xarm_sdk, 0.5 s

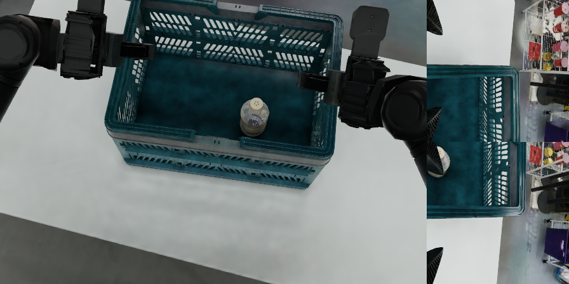R 641 -197 287, 52 5 -85, 10 -99 1, 94. L 617 225 284, 53 5 -85, 9 -100 -1, 94. Camera 168 -75 1153, 32 8 -94, 25 -97 0
right.set_servo_cartesian([641.4, -197.4, 286.6, 179.6, -31.8, 6.0])
right.set_gripper_position(849)
left.set_servo_cartesian([617.1, 224.8, 284.1, -179.6, -32.0, 5.1])
left.set_gripper_position(850)

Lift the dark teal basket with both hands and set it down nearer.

right.set_servo_cartesian([644.1, -198.9, 282.1, 180.1, -32.5, 5.8])
right.set_gripper_position(774)
left.set_servo_cartesian([618.6, 224.9, 277.8, -179.7, -32.1, 5.6])
left.set_gripper_position(779)
